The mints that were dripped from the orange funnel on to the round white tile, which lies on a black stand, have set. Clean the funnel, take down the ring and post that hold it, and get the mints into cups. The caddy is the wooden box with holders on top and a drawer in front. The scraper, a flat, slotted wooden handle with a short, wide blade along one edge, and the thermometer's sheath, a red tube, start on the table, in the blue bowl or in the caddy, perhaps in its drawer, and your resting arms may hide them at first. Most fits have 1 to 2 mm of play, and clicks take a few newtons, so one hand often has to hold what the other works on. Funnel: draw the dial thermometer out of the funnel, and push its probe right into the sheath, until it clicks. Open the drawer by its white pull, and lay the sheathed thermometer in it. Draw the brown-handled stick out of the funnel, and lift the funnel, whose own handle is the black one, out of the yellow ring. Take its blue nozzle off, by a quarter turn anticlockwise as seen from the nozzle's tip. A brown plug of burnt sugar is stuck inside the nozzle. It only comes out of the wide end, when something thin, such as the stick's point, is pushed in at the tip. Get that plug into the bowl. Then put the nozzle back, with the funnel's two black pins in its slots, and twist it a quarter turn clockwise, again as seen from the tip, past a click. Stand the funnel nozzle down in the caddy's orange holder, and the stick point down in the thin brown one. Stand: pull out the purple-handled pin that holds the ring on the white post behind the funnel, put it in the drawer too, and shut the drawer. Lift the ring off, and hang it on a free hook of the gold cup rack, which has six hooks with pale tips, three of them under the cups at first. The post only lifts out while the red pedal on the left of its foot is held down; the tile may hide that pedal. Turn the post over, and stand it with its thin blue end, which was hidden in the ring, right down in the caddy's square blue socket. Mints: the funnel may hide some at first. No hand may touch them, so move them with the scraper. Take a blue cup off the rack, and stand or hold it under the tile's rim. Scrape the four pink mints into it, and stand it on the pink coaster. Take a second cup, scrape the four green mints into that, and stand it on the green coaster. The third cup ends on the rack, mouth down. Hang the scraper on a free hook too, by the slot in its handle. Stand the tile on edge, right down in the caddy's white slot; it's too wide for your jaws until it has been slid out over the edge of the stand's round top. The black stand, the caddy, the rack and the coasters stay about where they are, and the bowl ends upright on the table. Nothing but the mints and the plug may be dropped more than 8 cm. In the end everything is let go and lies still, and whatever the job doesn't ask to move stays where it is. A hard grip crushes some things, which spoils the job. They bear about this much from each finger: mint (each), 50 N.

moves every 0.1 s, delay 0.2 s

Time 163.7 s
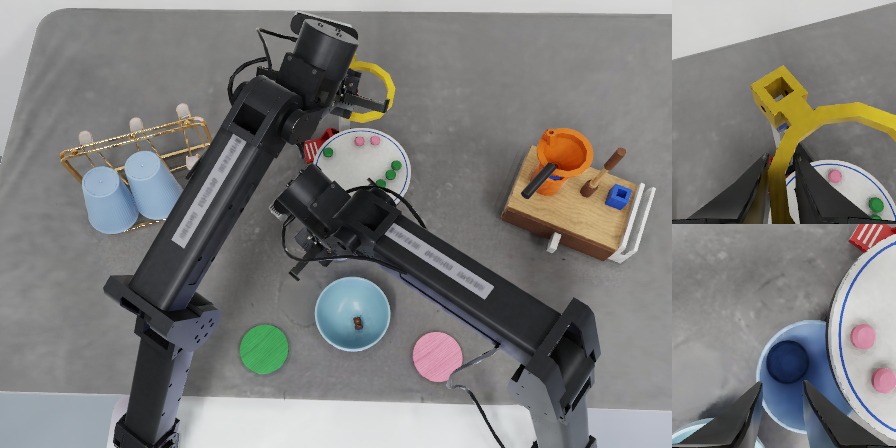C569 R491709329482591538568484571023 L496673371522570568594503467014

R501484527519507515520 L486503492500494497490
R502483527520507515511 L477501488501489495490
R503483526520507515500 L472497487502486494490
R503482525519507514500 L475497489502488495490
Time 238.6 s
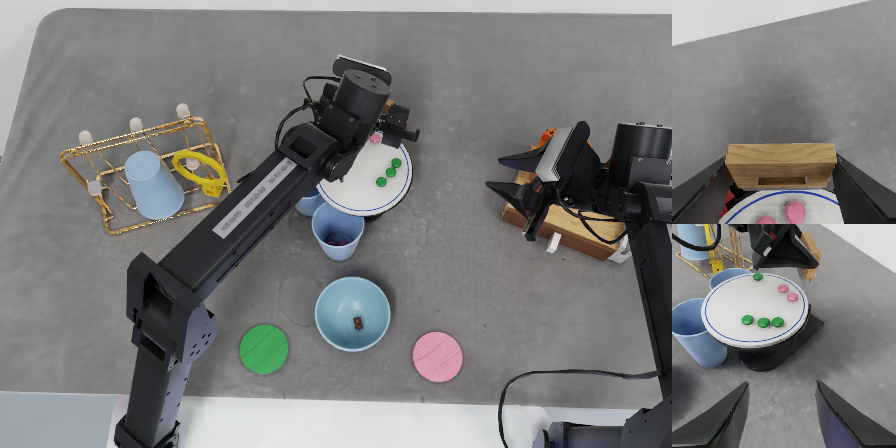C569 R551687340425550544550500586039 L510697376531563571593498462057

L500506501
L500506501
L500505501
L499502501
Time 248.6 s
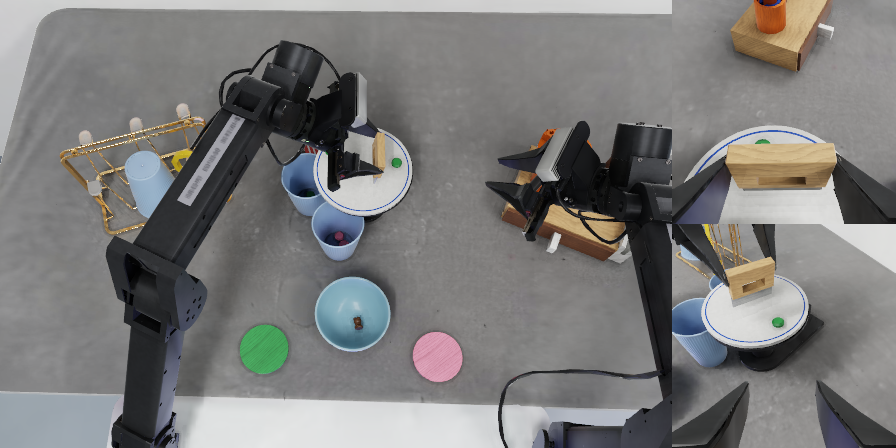C569 R551687340425550544550500586039 L513697353577563497497498400057

L518499506501496501490
L517499504501497500490
L513499503500497500490
L510499504501497500490
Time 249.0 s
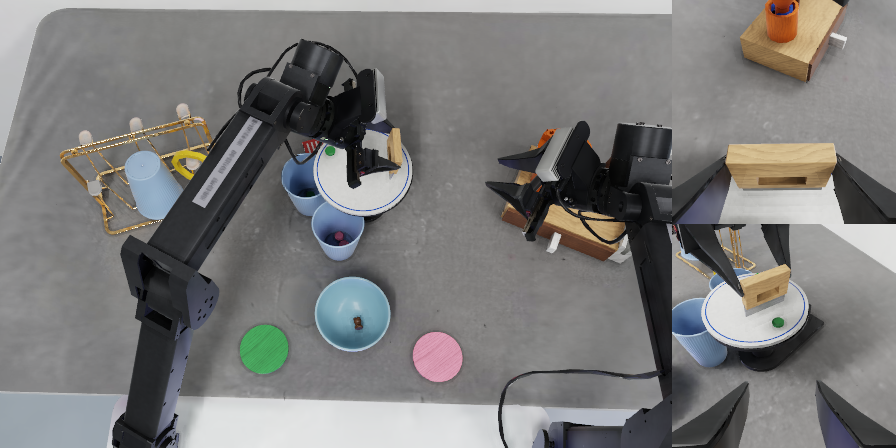C569 R551687340425550544550500586039 L519697355577564500501498400057

L506500505501497501490
L507501504501497501490
L507503503
L508503504
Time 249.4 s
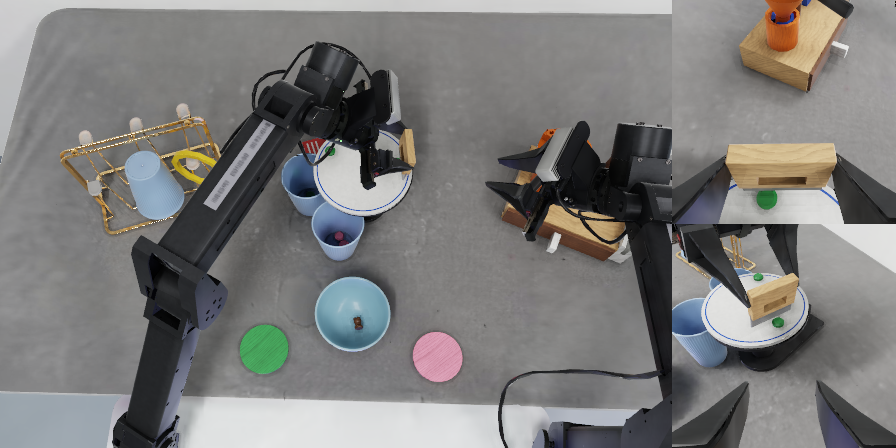C569 R551687340425550544550500586039 L523698355577564501503498400057

L507502503
L503501503
L501499503
L501498503
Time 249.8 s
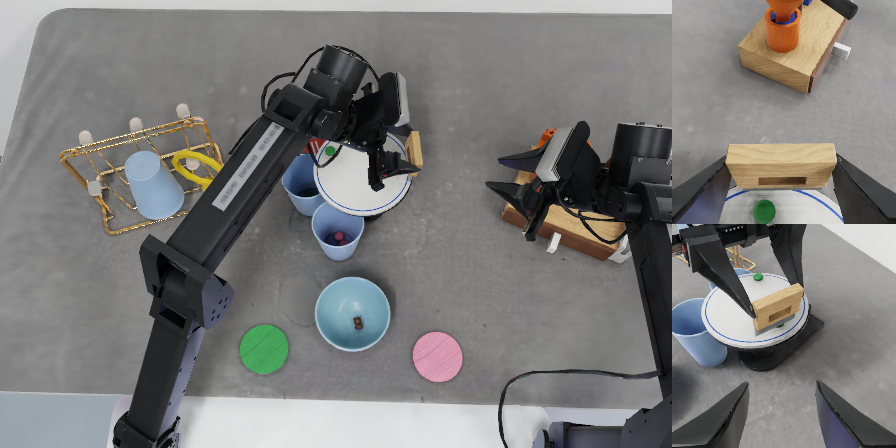C569 R551687340425550544550500586039 L526699355577564501504498400057

L500499503
L500499503
hold
hold
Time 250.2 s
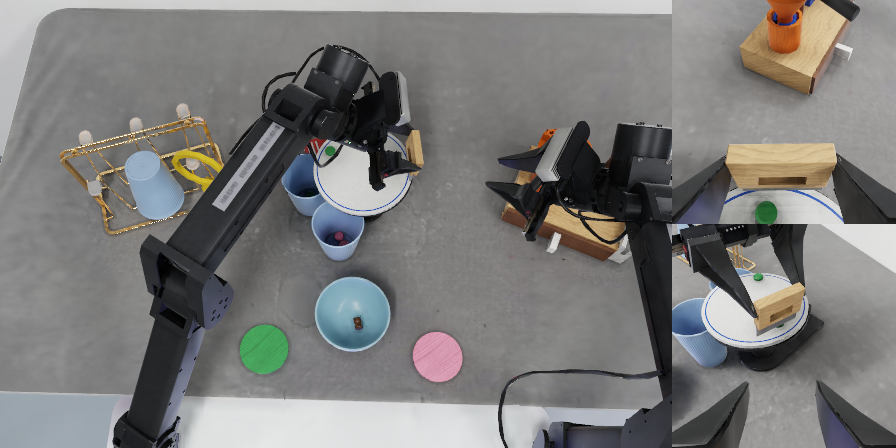C569 R551687340425550544550500586039 L526699355577564502504498400057

hold
hold
L501507500
L501514500499499500490
L496511499
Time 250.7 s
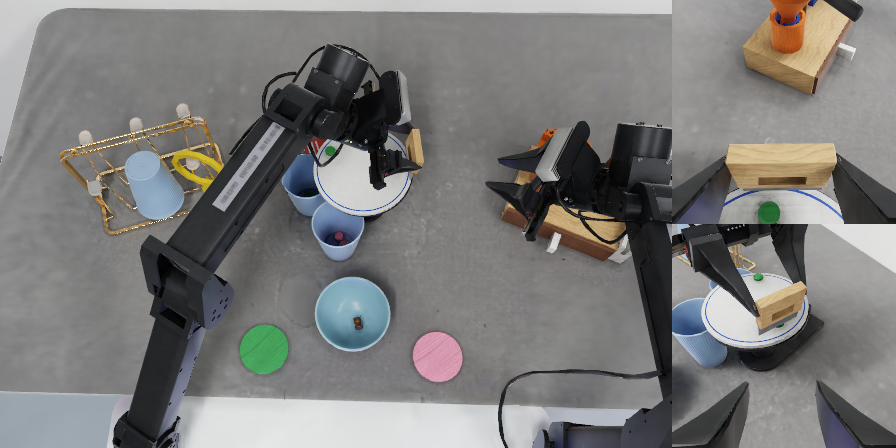C569 R551687340425550544550500586039 L526699356577564503505499400057

L491500499
L482499498
L476499498
L470500498
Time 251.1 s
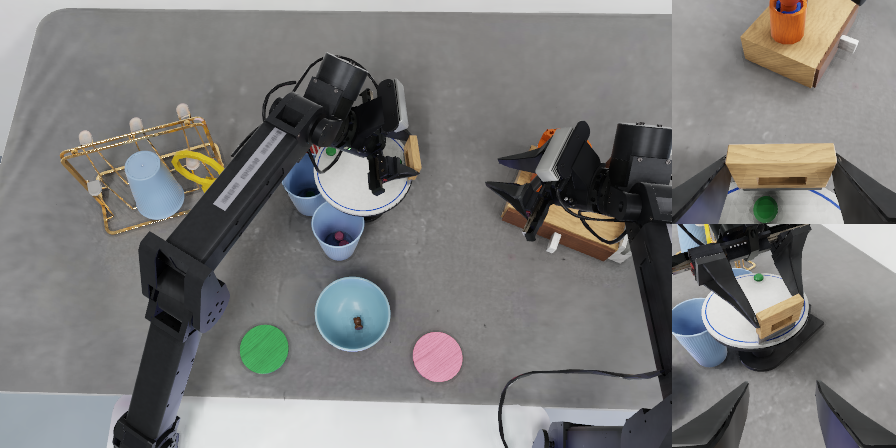C569 R551687340425550544550500586039 L525703355577564503506498400057

L468500497
L468499496
L468500495
L468499494
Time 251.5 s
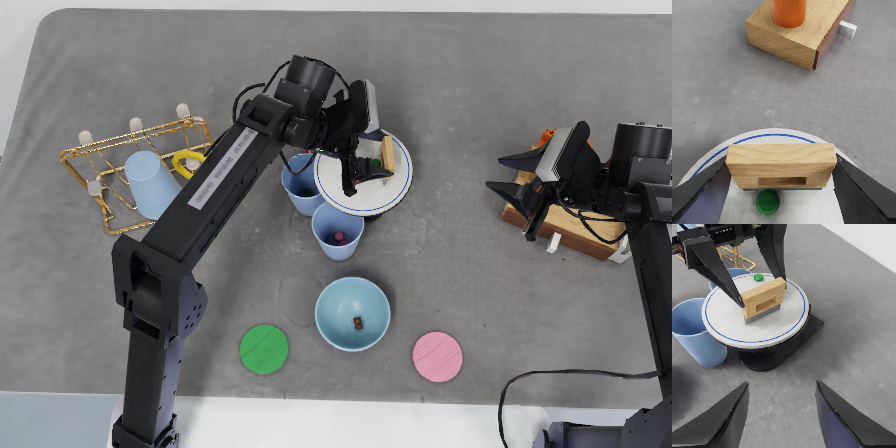C569 R551687340425550544550500586039 L514703355577564503506498400057

L468499494
L468499494
L468499493
L470499493
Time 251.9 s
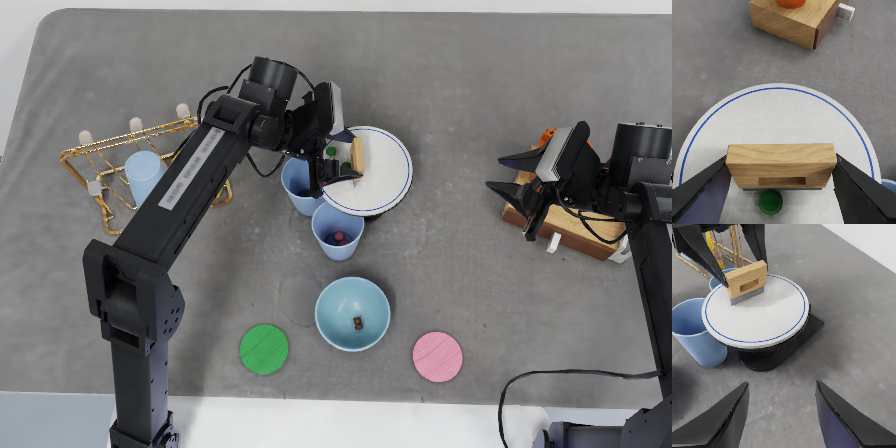C569 R551687340425550544550500586039 L502703355577564504507498400057

L472499494
L477499493
L481499493
L489498494
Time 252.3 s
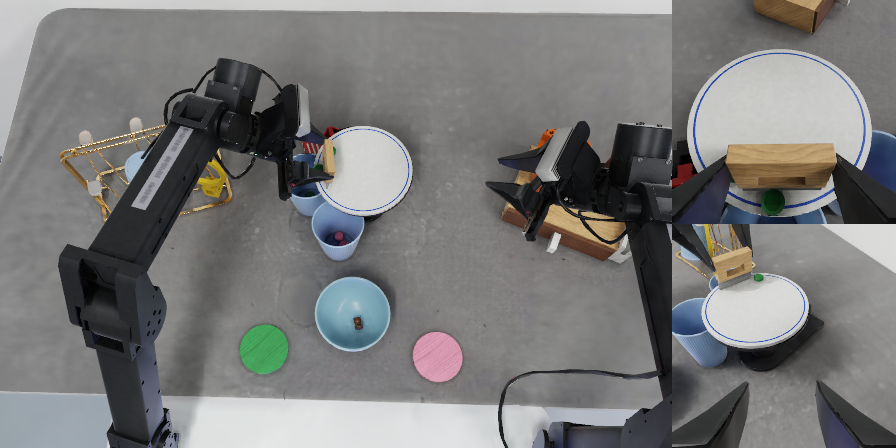C569 R551687340425550544550500586039 L492703354577564504507498400058

L495498495
L500489496
L502479497500500500490
L505481502500495500490
